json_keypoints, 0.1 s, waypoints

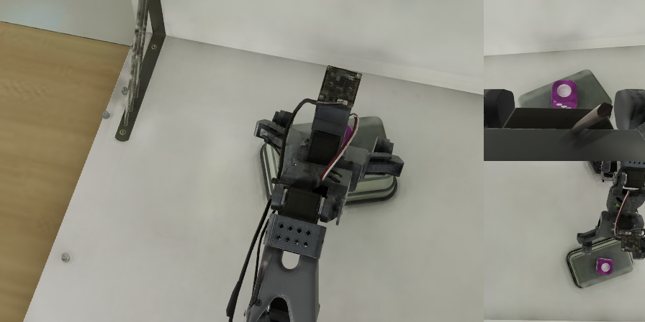R 232 -11 147, 80 -5 -59, -7 -100 -1, 93. Camera -202 -15 852, 47 12 -88, 24 -97 -1
{"arm": {"points": [135.6, -5.3, 218.7, 236.2, 45.0, 148.2, 227.8, -68.0, 146.7]}}

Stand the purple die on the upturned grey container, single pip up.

{"arm": {"points": [127.6, -6.9, 224.2, 230.0, 46.0, 156.1, 221.2, -72.4, 154.4]}}
